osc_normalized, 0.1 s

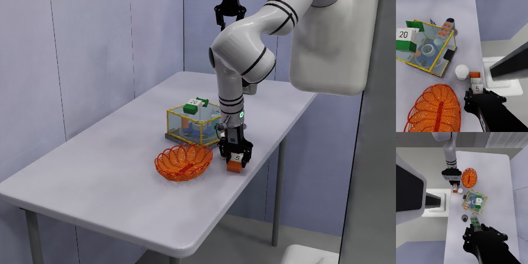R 292 -111 318, 1 8 -100, 100 5 1, 29. L 181 130 24, 0 -31 -95, -100 4 -1, 36. Camera -151 1232 592, 34 -85 -39, -93 -37 1

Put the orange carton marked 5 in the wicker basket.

[-0.001, 0.014, 0.004, 0.000, 0.000, 0.000, 0.24, 0.003, 0.002, 0.010, 0.000, 0.000, 0.000, 0.07]
